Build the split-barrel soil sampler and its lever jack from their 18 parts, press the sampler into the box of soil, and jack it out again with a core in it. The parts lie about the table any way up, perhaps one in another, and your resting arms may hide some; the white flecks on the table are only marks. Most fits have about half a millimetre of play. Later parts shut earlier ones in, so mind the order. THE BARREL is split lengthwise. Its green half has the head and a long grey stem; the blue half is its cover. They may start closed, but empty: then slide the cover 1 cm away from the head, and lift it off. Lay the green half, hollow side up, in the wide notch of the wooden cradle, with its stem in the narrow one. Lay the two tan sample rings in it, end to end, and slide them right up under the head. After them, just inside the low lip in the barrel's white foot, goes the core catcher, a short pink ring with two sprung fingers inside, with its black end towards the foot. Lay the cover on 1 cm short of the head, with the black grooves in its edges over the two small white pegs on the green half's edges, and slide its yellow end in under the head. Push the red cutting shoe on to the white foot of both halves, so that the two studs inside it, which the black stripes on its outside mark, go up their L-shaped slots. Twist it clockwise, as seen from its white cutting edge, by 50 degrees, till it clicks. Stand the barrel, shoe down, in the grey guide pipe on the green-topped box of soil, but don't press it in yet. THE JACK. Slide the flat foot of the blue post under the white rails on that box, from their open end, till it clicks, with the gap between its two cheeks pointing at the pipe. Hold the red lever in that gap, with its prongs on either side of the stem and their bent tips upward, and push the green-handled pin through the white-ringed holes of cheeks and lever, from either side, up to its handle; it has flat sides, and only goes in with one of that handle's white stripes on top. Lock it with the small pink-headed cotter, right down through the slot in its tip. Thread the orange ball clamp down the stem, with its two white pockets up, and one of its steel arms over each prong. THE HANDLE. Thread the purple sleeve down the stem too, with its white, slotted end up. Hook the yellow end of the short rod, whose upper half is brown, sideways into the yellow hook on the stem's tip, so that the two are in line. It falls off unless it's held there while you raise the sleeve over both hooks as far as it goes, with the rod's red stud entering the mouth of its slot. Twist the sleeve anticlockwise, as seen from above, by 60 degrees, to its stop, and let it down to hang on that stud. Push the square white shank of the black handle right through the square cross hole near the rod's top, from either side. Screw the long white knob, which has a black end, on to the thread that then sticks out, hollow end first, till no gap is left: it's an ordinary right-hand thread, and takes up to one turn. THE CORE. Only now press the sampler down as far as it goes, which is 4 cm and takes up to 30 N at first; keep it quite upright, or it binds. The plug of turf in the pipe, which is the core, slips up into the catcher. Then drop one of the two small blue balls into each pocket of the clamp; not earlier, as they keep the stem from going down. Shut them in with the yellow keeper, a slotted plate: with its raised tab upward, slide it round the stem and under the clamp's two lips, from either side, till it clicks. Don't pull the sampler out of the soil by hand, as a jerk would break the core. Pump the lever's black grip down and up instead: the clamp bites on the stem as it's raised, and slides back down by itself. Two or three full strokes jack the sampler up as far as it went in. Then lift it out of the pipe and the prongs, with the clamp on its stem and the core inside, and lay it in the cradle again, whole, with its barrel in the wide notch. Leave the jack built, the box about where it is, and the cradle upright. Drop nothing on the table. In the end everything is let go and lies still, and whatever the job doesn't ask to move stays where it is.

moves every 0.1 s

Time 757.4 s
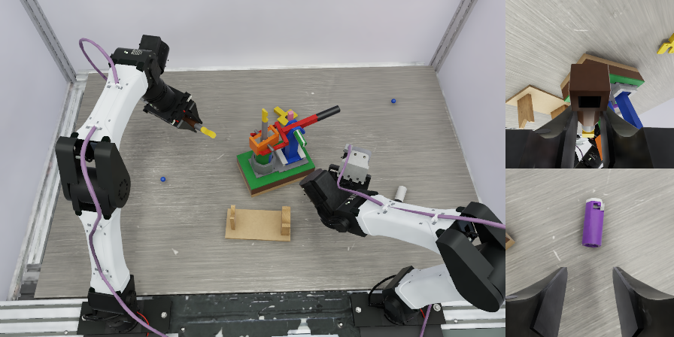C560 R556727367536555576592492462045 L460703398527594520554468578020

R513504468466502506500 L528471497519525491490
R511502469466502507500 L528471498520525491490
R509499473467503509500 L528471497521524491490
R506498477468503510500 L528470497521524490490
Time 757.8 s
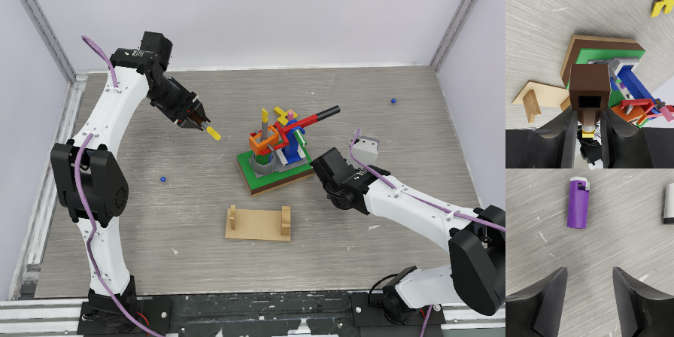C560 R559723364534573559592488462045 L466696395537589526566455560020

R503498483468503510500 L527470497522524490490
R500499488467502511500 L527469497522524490490
R499499497468502513500 L527470496523524491490
R498499504470502515500 L527469496523524491490
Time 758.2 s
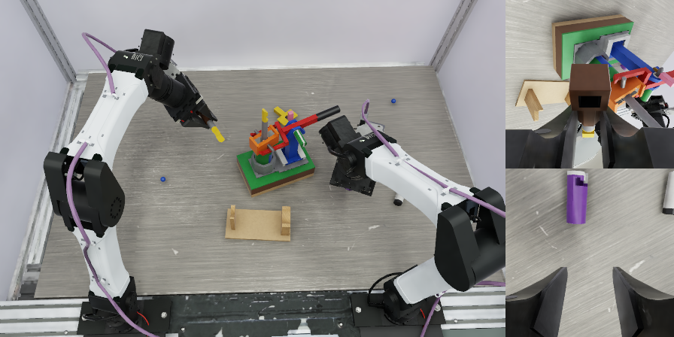C560 R559720367530586541591487460045 L471691393546584530572445542020

R499501512472502518500 L526469495524524491490
R499503516473502520500 L525468495524524491490
R502506519475502522500 L524469494525524491490
R503507518477502523500 L524469494525524491490
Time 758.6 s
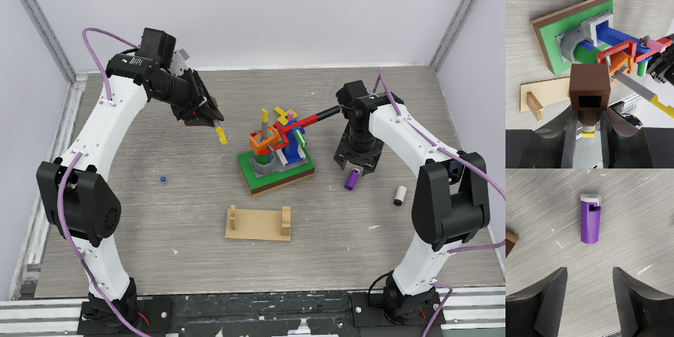C560 R560720380517597519590493457045 L477683389556575534575436516020

R500507506482501518500 L520476497520519492490
R502509501485500515500 L518478499519516493490
R502509497488500512500 L516481501517514494490
R505509501490501511500 L515483500516513495490
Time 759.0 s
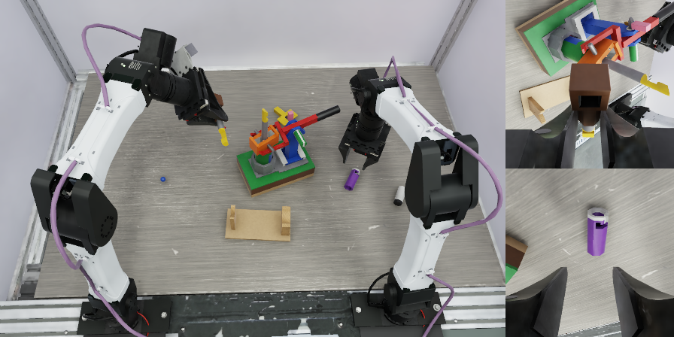C560 R562723385507599509590498456045 L480679387562570535575434499020

R506508500491502509500 L514483502514511495490
R503510494492501507500 L512484502513510495490
R498510488492500506500 L511486503512508495490
R496511486493500505500 L511487503511508495490
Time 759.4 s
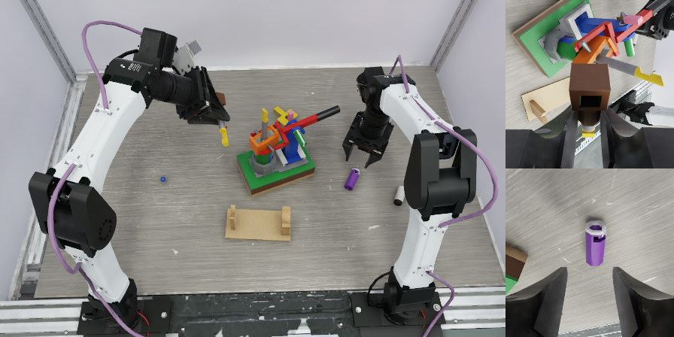C560 R564725387504600507589499455045 L481678386564568536575434492020

R497513484492500505500 L511487503510507495490
R497516483492501505500 L511486504510507495490
R497514485493501505500 L511487505510507495490
R496514487493501505500 L510488505509506495490
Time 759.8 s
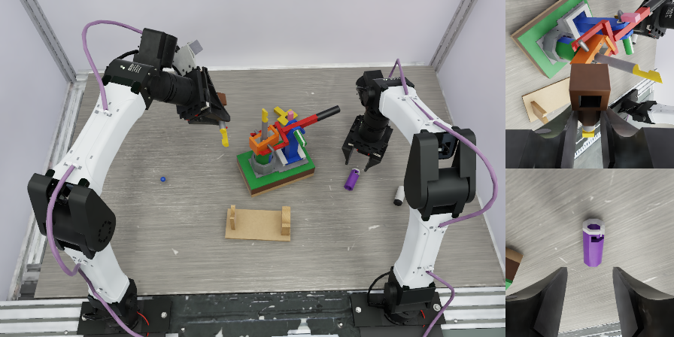C560 R564727385504600505590499456045 L481677386565567536574434488020

R495514488494500504500 L510488505508506495490
R496513488494500504500 L509489505508505495490
R496511487494500504500 L509489505508505495490
R496509488494500504500 L508490504507504496490
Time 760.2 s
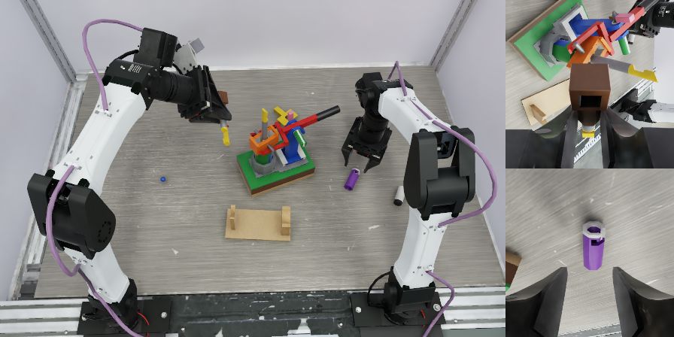C560 R564728385503600504590499456045 L482676386567564537573433484020

R496508489494500504500 L507492504505503497490
R496507488494501504500 L504495503503502498490
R496507488494501504500 L502498502
R496506488495501504500
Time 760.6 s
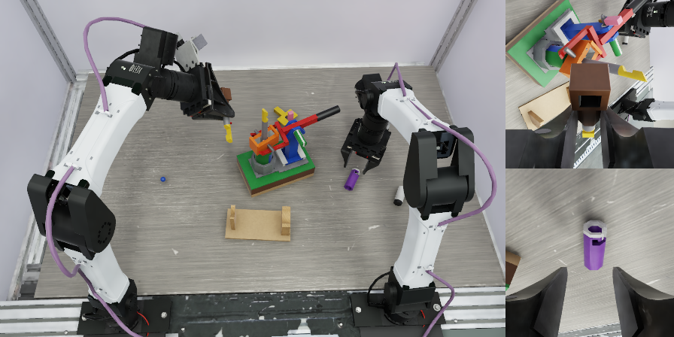C560 R563729385502600503590499456045 L484674387570561537571432480020

R498504491496501503500
R499502494497501502500
R501500498
R502499499
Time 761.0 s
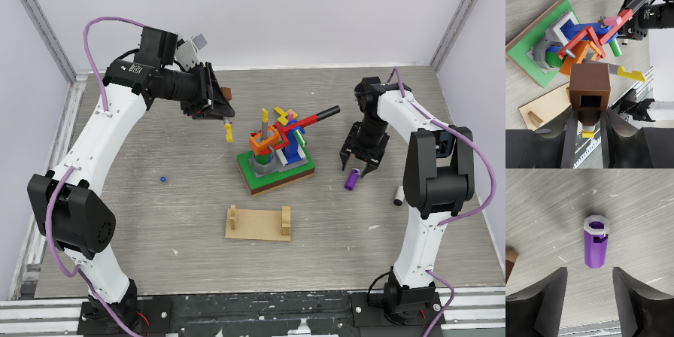C560 R562730383499600500590501456045 L484674387570561537570432479020

R502499500
R502498500
hold
hold
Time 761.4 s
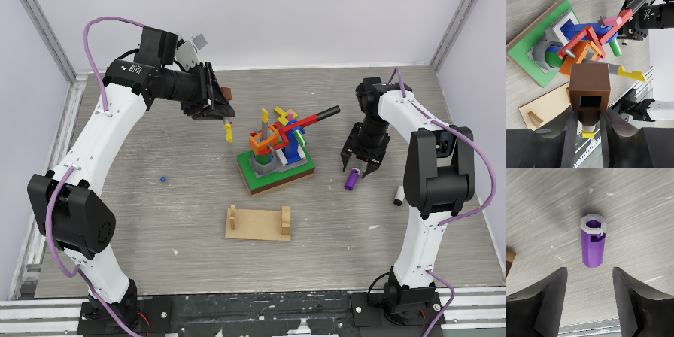C560 R563730382499600499589500455045 L484674387570561537570432479020

R500499502
R501499502
R500499502
R500499502
R501504501
R502510501500500499500
R501516500
R501520498499501498500
R501520497
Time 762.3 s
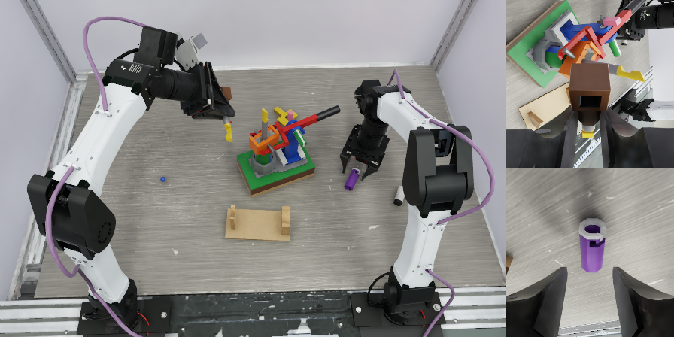C560 R563733382500600498589499455045 L484674387570561537570432479020

R501518497
R501515499
R500515499
R500514499
